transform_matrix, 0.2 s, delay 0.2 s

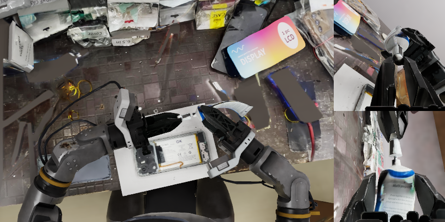R 250 -69 122, 64 77 -3, 8 -3 100, 44. L 236 -12 125, 29 -96 -2, -67 -22 71, 12. Camera 131 -1 852, 17 1 -99, 1 -100 -1
right matrix: -0.763 0.084 0.641 0.250 0.641 -0.030 0.767 -0.069 0.083 0.996 -0.031 0.122; gripper: 0.044
left matrix: 0.680 -0.673 0.291 0.236 0.191 -0.221 -0.957 -0.012 0.708 0.706 -0.022 0.125; gripper: 0.012

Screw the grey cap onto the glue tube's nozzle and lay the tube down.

right matrix: -0.763 0.084 0.641 0.250 0.641 -0.031 0.767 -0.068 0.084 0.996 -0.030 0.122; gripper: 0.000
left matrix: 0.439 -0.861 0.255 0.237 0.122 -0.224 -0.967 -0.015 0.890 0.456 0.006 0.123; gripper: 0.000
